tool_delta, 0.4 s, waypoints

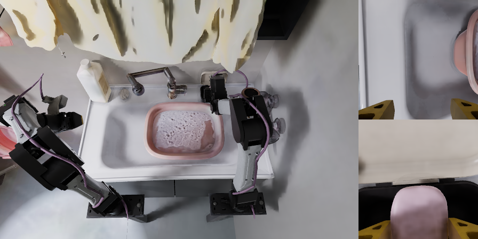R 177 882 620, 5 66 75, 100 -5 -1, 43. L -386 755 382, 43 81 40, 88 -48 3, 46. Camera 907, 1 88 47, 100 -1 0

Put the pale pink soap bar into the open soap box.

R500500500500500500515 L500500500500500500499
